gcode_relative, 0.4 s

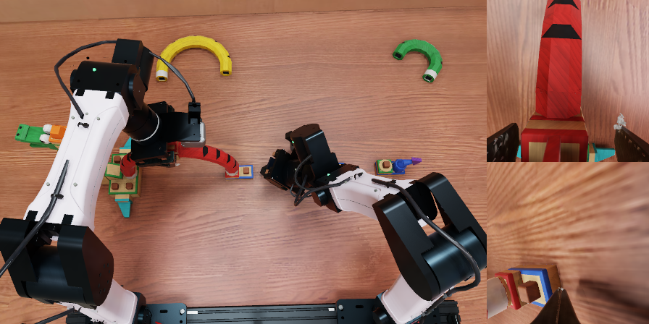R 314 -20 27, 32 61 -73, -23 -70 -68, 0. L 312 167 181, -2 -24 -97, -100 -4 3, 61. Camera 19 24 908, 34 1 -94, -2 -100 -1

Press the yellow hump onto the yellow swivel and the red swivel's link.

T1 G91 G1 X27.3 Y-53.2 Z34.3 A-6.5 B-2.6 C-4.3 S54.1
T2 G91 G1 X21.7 Y9.8 Z61.2 A-1.9 B-5.9 C7.0 S54.3
